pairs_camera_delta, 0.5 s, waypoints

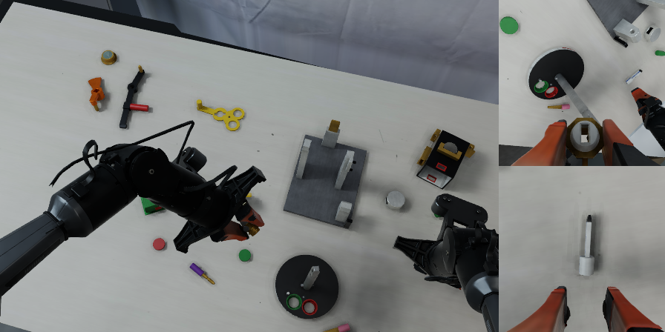R 324 175 836, 14 29 95, 89 38 -25, 28. L -3 89 725, 60 38 71, 71 -66 -24, 25. Camera 895, 0 -42 -91

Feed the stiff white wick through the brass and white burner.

R: position x=+0 y=+0 z=+0 grip=-2 | L: position x=-1 y=-6 z=-7 rotation rx=+1.2 ry=+0.6 rz=-0.2 grip=-25
